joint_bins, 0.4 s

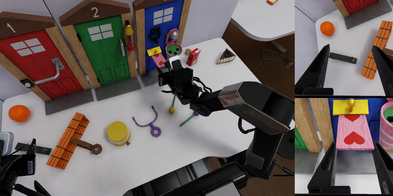R joints 31 116 -49 -52 -26 7, 465 -139 147, 98 6 -20, 6 -100 1, 44. L joints 0 66 -65 29 1 27, 269 340 268, 86 2 -51, -21 -90 -39, 62. Camera 66 70 677, 46 -16 -88, -34 -94 0

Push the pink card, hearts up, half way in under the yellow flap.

126 132 122 130 129 128 0 128 128 128 128 128 128 171
